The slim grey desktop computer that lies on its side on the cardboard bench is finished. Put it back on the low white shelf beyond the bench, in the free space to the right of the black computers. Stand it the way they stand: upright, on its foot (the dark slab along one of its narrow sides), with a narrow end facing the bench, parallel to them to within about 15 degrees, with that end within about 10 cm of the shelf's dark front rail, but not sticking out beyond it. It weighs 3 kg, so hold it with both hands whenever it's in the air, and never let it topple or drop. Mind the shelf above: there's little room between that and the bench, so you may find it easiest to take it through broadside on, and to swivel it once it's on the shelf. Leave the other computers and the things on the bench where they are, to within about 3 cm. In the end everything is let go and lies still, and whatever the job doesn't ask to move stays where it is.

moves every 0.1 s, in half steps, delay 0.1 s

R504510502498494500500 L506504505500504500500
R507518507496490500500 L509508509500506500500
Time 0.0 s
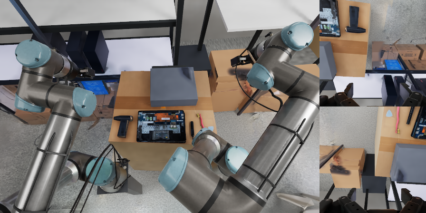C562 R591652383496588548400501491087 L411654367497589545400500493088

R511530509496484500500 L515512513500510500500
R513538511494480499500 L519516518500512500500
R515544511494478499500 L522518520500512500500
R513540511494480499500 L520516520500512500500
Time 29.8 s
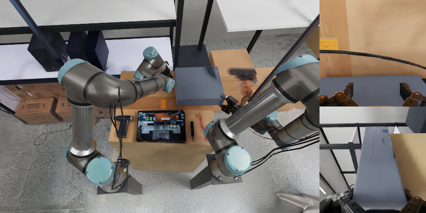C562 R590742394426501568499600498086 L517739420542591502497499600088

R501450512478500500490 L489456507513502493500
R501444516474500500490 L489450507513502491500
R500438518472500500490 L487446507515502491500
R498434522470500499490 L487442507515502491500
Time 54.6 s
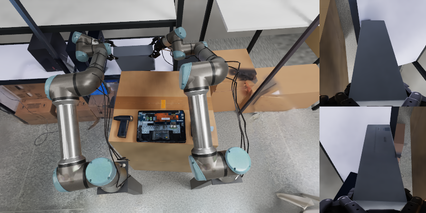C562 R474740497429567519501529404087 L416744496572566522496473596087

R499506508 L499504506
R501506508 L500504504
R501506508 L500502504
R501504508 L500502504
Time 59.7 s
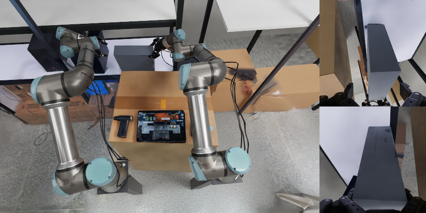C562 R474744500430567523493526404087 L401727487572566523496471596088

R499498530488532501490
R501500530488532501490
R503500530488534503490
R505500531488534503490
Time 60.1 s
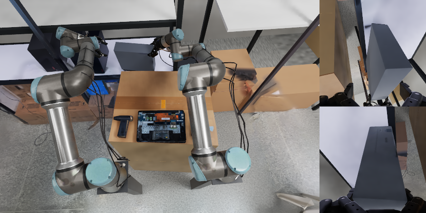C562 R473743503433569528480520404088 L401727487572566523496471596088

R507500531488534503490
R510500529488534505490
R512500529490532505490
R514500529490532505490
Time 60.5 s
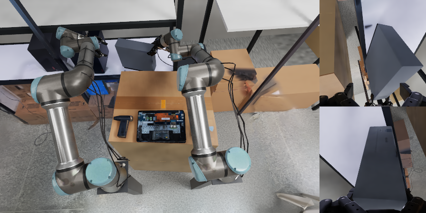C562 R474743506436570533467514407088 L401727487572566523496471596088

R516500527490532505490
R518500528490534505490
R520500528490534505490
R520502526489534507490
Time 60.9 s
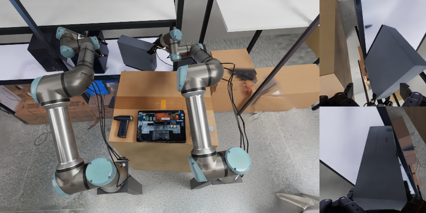C562 R476744508439570538455508411088 L401727487572566523496471596088

R522500524491534507490
R518500522494534505490
R513502515496534504490
R505502512498534502490
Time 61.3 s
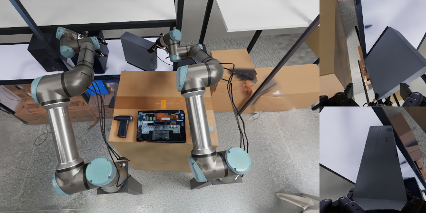C562 R477744511443570543443503418088 L401727487572566523496471596088

R501504508498534502490
R499504506500534500490
R497504506500534500490
R495504506500534500490
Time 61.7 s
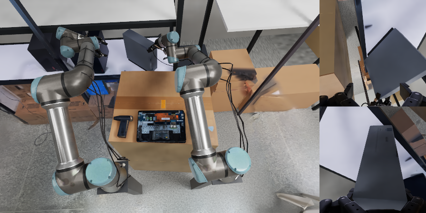C562 R477744512449570550432502427088 L401727487572566523496471596088

R495504506500534500490
R495504506500534500490
R495504506500534498490
R495504506500534498490
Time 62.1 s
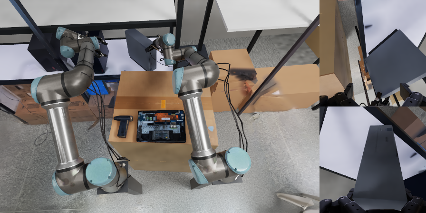C562 R476744512456570556423502437088 L401727487572566523496471596088

R495504506500534498490
R497504508500534498490
R500500500500500500490
hold
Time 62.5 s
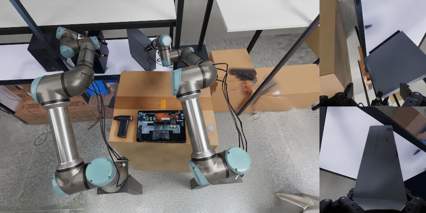C562 R475744512461570560417502444088 L401727487572566523496471596088

R500500502500494500490
R500498500500494500490
hold
hold
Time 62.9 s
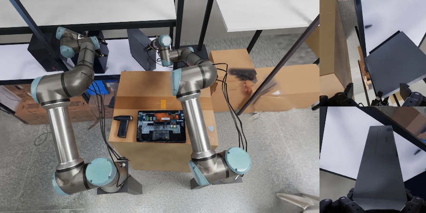C562 R475744512461570559417502444088 L401727487572566523496471596088

hold
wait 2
R498498502502504500490
R498498502502506498490
R498498502502512498490
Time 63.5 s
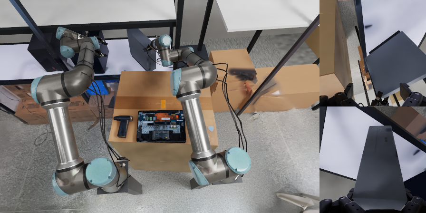C562 R474744512461571559418502443088 L401727487572566523496471596088

R498498504502516500490
R499498506502520500490
R501498508502526500490
R499500510502528500490
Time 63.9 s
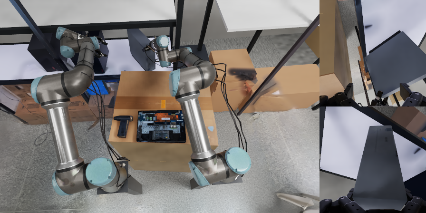C562 R473743511464571561415502448088 L401727487572566523496471596088

R499500512502530500490
R500500500500500500490
hold
hold
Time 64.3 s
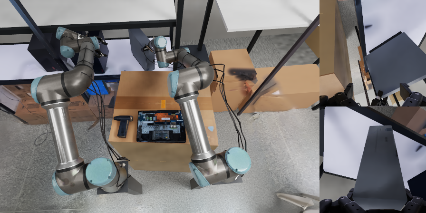C562 R472743511467571563412501453088 L401727487572566523496471596088

hold
hold
hold
hold
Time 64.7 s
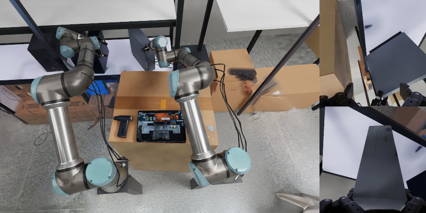C562 R473743511466571562413502451088 L401727487572566523496471596088

hold
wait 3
R502502500500504500490
R502502498500508500490
R502502498500516500490
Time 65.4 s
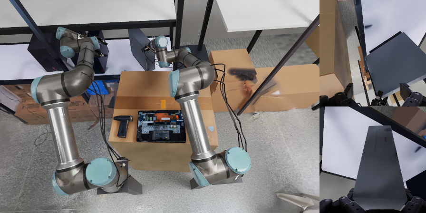C562 R473743511466571562413501450087 L401727487572566523496471596088

R498502500500522500490
R496502500500526500490
R494502501500528500490
R494502503500530500490
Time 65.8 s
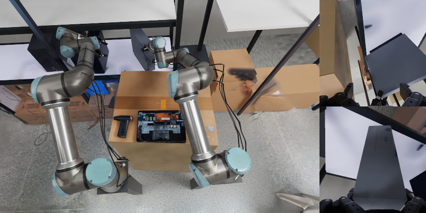C562 R473743511470571564410501457087 L401727487572566523496471596088

R494502505500530500490
R497502506500524498490
R497504506500524498490
R499504506500524498490
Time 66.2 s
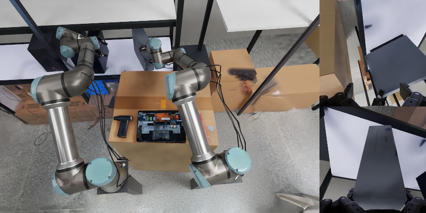C562 R471743511477571567406501467088 L401727487572566523496471596088

R499504506502520498490
R499504506502522500490
R499502506502524500490
R499502506500520500490
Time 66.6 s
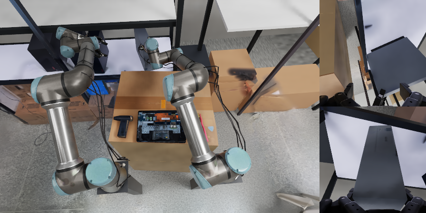C562 R471743512483571569403502475088 L401727487572566523496471596088

R497504506500522500490
R497504506500524500490
R499504506500520498490
R501504506500522498490
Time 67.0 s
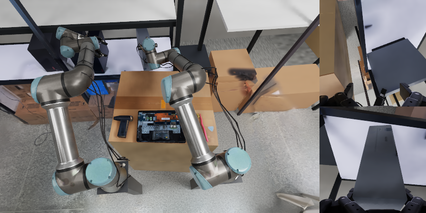C562 R470743512489571570401501483088 L401727487572566523496471596088

R499504506500524498490
R500504504500520498490
R501504506500520500490
R502502504500518500490
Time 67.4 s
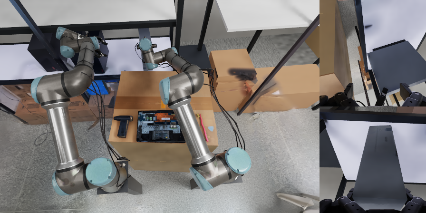C562 R470743512495571570400502492088 L401727487572566523496471596088

R502502504502514500490
R502502502502510500490
R502502502502506498490
hold
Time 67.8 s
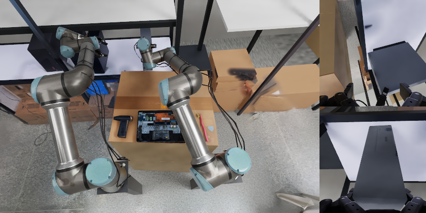C562 R470743513499571571400501497088 L401727487572566523496471596088

hold
R502504502
R502504502
R502504502
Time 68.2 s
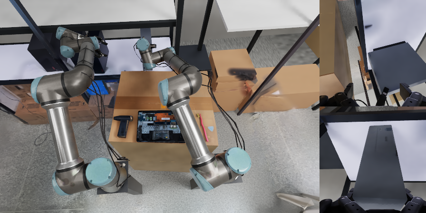C562 R470743513500571571400502498088 L401727487572566523496471596088

R504504502
R494504499500496502514
R484506499500490502500
R478506496500486504500
R472506496498484504500
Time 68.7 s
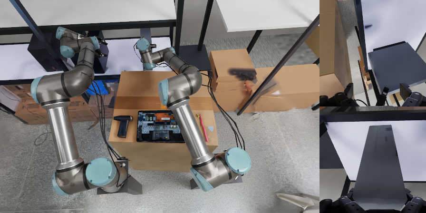C562 R469743513499571571400502496088 L401727487572566523496471596088

R477500490498486504500
R487494489498492502500
R494474475
R499458464
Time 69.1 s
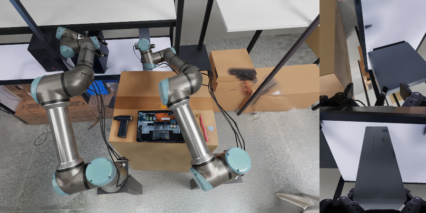C562 R467744512493571570400500490087 L401727487572566523496471596088

R503432444
R504412428
R505396414
R506388404
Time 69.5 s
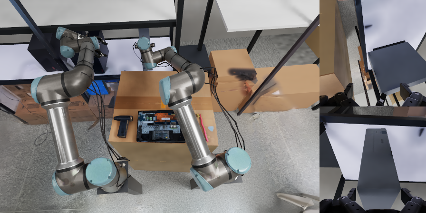C562 R467736506493571570401500490087 L401727487572566523496471596088

R506390406
R506396410
R504426434
R502452456
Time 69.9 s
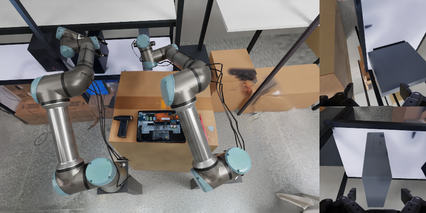C562 R468723496493571570401500490087 L401727487572566523496471596088

R500474474
R499488486
R499496492
R498500496
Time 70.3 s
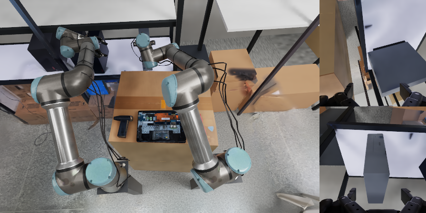C562 R469718492493571570401500490087 L401727487572566523496471596088

hold
hold
hold
hold
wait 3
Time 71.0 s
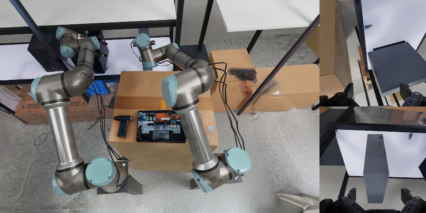C562 R468718491493571570400500490087 L401727487572566523496471596088

R500504502
hold
hold
hold
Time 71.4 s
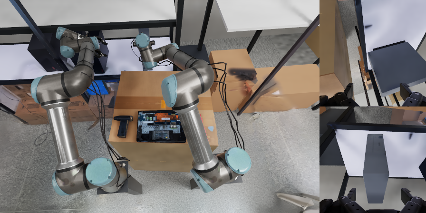C562 R468718491493571570400500490087 L401727487572566523496471596088

hold
hold
hold
hold
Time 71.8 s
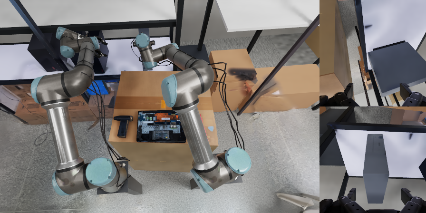C562 R468718491493571570400500490087 L401727487572566523496471596088

hold
hold
hold
hold
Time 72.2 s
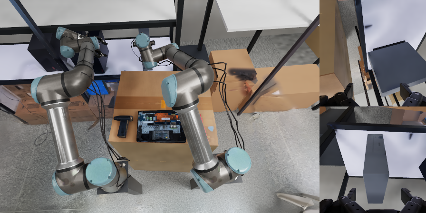C562 R468718491493571570400500490087 L401727487572566523496471596088

hold
hold
hold
hold
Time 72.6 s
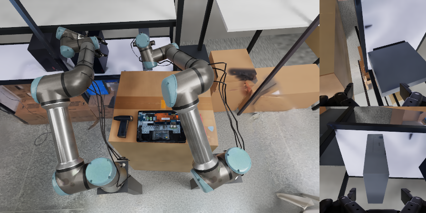C562 R468718491493571570400500490087 L401727487572566523496471596088

done
